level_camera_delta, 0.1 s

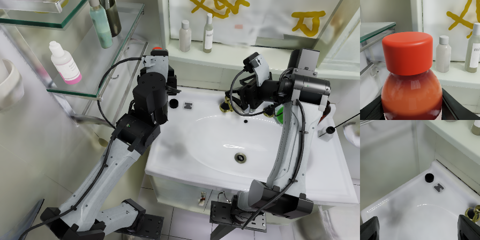R 169 470 446, -62 51 60, 71 4 71, 72. L -64 411 478, -2 3 100, 100 2 2, 42. Camera 881, -1 82 57, 100 1 0

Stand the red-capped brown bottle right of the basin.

R463478501513473511496 L530525496501534499486
